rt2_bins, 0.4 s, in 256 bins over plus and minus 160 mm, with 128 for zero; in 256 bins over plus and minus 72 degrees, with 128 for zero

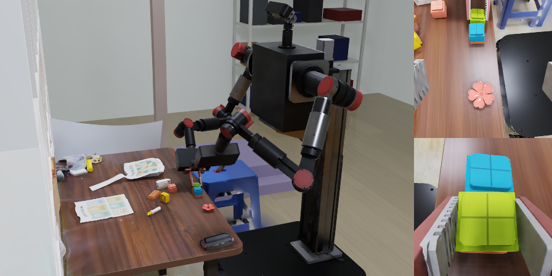R 366 -45 35, 12 74 -66, 99 -6 11, 31. L 369 140 183, -7 -68 -73, -100 10 0, 69. Camera 946 1676 904, -32 -88 -34, -94 34 0

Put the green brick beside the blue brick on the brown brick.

0 128 129 128 124 128 128 183 128 128 128 128 128 128 5
